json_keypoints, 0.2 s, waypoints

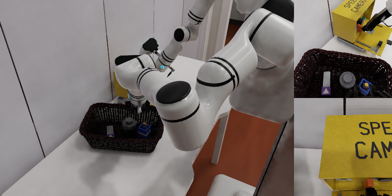R 467 -62 84, 52 4 -85, 9 -100 1, 0. L 344 184 168, 33 -48 -81, -82 -57 1, 25. Camera -50 783 731, 42 -70 -58, -86 -51 0
{"right": {"points": [404.4, -66.4, 186.8, 465.8, -51.6, 84.2, 467.6, -71.5, 84.4]}, "left": {"points": [304.5, 241.5, 265.7, 325.4, 170.8, 168.3, 362.3, 196.4, 168.1]}}

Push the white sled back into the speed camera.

{"right": {"points": [378.2, -70.2, 210.4, 439.5, -55.8, 107.7, 441.2, -75.7, 107.9]}, "left": {"points": [304.5, 241.5, 265.7, 325.4, 170.8, 168.4, 362.5, 196.5, 168.1]}}
